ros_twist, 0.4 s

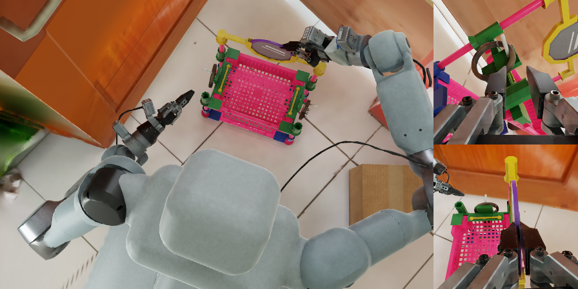R 515 9 410, -3 78 -62, 100 6 2, 5. L 348 217 226, 90 -42 6, -25 -42 87, 21. Camera 1 -3 1792, 15 6 -99, 37 -93 0

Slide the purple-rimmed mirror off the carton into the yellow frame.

right_twist: {linear: {x: 0.001, y: 0.001, z: 0.004}, angular: {x: 0.01, y: -0.02, z: 0.01}}
right_gripper: {position: 0.017}
left_twist: {linear: {x: 0.000, y: 0.000, z: 0.000}, angular: {x: 0.00, y: 0.00, z: 0.00}}
left_gripper: {position: 0.021}
